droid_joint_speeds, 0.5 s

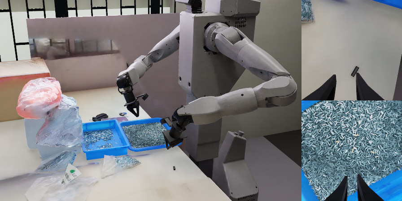R joints -39 -40 63 105 16 2 90, 411 -55 130, -32 21 -92, 53 85 1, 13. L joints -24 71 -2 -113 10 22 58, 378 364 125, 8 -43 -90, -98 -21 2, 26. Camera 958 1703 890, -32 -88 -34, -94 34 0

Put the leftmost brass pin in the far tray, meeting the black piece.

[-0.31, 0.09, 0.42, -0.01, 0.11, 0.41, -0.02, 0.84, 0.23, 0.08, -0.28, 0.03, -0.28, -0.17, 0.16, 0.71]
